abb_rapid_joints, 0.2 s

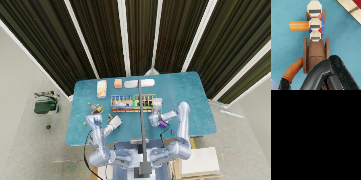R joints 74 -81 38 -116 30 100 -71, 411 -159 168, 5 41 -91, 98 -19 -3, 46, tips -40 88 122, -59 126 142, -43 77 79, -57 76 66, -73 78 57. L joints -72 -94 49 -110 50 102 52, 318 201 60, 9 7 -99, 61 -79 0, 49, tips 16 88 127, 34 135 143, 30 84 80, 44 81 69, 59 84 56. Camera -103 22 1354, 51 -1 -86, -6 -100 -2
T_ROB_R: MoveAbsJ [74.5,-80.6,38.3,-116.2,30.4,99.8,-70.6], vmax, fine, tool0;
T_ROB_R: g_MoveTo 45.8;
T_ROB_R: Set_thumb [-40.3,88.0,121.5];
T_ROB_R: Set_index [-59.0,125.7,141.5];
T_ROB_R: Set_middle [-42.7,77.1,78.8];
T_ROB_R: Set_ring [-56.9,76.3,66.1];
T_ROB_R: Set_little [-72.7,78.2,56.7];
T_ROB_L: MoveAbsJ [-72.1,-94.0,49.0,-110.0,50.5,101.7,52.4], vmax, fine, tool0;
T_ROB_L: g_MoveTo 49.3;
T_ROB_L: Set_thumb [15.5,88.2,126.6];
T_ROB_L: Set_index [34.3,135.2,142.9];
T_ROB_L: Set_middle [30.0,83.6,79.8];
T_ROB_L: Set_ring [44.3,81.3,69.1];
T_ROB_L: Set_little [58.6,84.1,56.2];

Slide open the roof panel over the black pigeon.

T_ROB_R: MoveAbsJ [68.7,-74.3,40.2,-117.9,26.1,88.2,-72.0], vmax, fine, tool0;
T_ROB_R: g_MoveTo 33.5;
T_ROB_R: Set_thumb [-38.6,90.8,118.5];
T_ROB_R: Set_index [-58.8,120.7,140.5];
T_ROB_R: Set_little [-72.6,78.2,56.6];
T_ROB_L: MoveAbsJ [-73.2,-92.7,49.5,-112.1,51.0,102.0,52.4], vmax, fine, tool0;
T_ROB_L: g_MoveTo 0.0;
T_ROB_L: Set_index [34.3,134.7,142.9];
T_ROB_L: Set_little [58.5,84.1,56.2];
